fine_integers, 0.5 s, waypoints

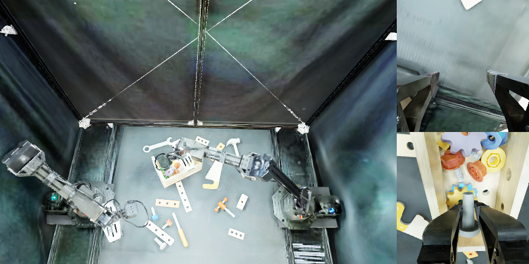R 196 48 70, 1 0 -100, 89 46 1, 12. L -107 314 110, -7 -12 -99, -91 -40 11, 59. Camera -225 26 1227, 45 -3 -89, 1 -100 4
19620,4835,7024,16242,26811,143,1250,-10679,31388,10971,25216,-16334,30,5880

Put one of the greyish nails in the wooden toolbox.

20224,4440,4824,16320,26821,-33,0,-10619,31462,11020,25214,-16333,25,5880
